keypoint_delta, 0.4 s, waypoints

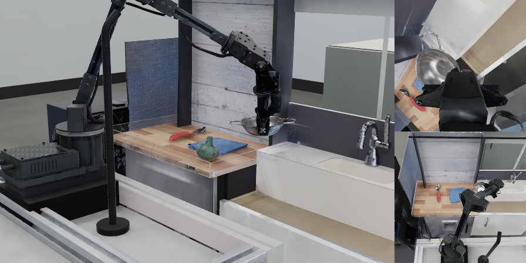R 139 298 1143, 6 93 35, -8 36 -93, 6. Camera 387, 0 26 97, 100 0 0

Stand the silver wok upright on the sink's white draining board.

R550508484497503493498498505
